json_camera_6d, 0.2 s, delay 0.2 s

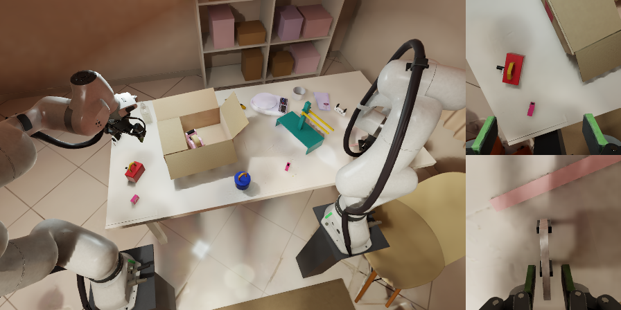R 685 -9 1296, 1 59 81, 99 9 -7, 27. L -403 -63 994, 1 44 90, 99 10 -6, 85. Camera 1084, 0 -59 -81
{"right": {"position": [0.685, -0.009, 1.296], "rotation": [0.116, -0.802, 0.586, 0.993, 0.089, -0.075], "gripper": 0.027}, "left": {"position": [-0.403, -0.063, 0.994], "rotation": [0.119, -0.892, 0.437, 0.993, 0.100, -0.065], "gripper": 0.085}}

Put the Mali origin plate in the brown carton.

{"right": {"position": [0.684, -0.009, 1.294], "rotation": [0.111, -0.804, 0.584, 0.994, 0.087, -0.068], "gripper": 0.000}, "left": {"position": [-0.403, -0.063, 0.994], "rotation": [0.117, -0.892, 0.437, 0.993, 0.100, -0.063], "gripper": 0.085}}
